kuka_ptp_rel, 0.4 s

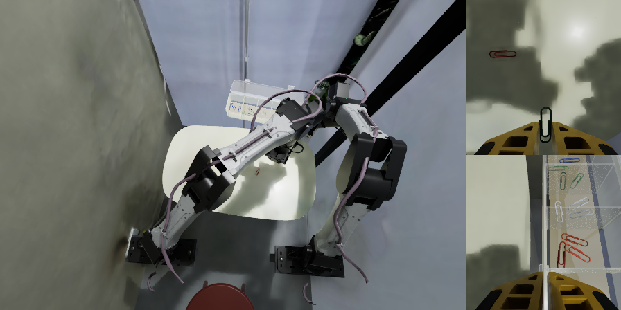R joints -7 122 88 -45 -46 -86, 449 -161 76, 22 70 -68, 97 -16 16, 2. L joints -48 136 129 -83 -2 -114, 313 -113 100, 4 1 -100, 91 -41 3, 7. Camera 8 16 817, 38 2 -92, 7 -100 1

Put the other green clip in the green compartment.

R: PTP_REL {A1 1.94, A2 -6.59, A3 -9.37, A4 4.57, A5 0.50, A6 2.52}
R: GRIP(0.0)
L: PTP_REL {A1 5.54, A2 -6.01, A3 -6.06, A4 3.87, A5 -1.23, A6 1.17}
L: GRIP(3.7)
